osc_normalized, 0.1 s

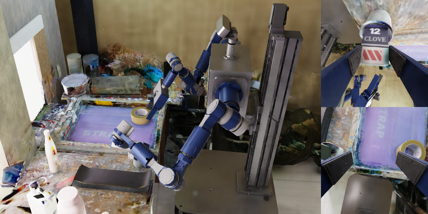R 384 1 298, 46 8 -88, 18 -98 0, 86. L 394 233 240, -17 -67 -72, 98 -17 -7, 50. Camera 110 1492 1367, 12 -82 -56, -99 -14 0

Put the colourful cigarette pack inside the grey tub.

[0.000, 0.000, 0.000, 0.000, 0.000, 0.000, -0.99, 0.001, 0.000, -0.016, 0.000, 0.000, 0.000, 0.09]
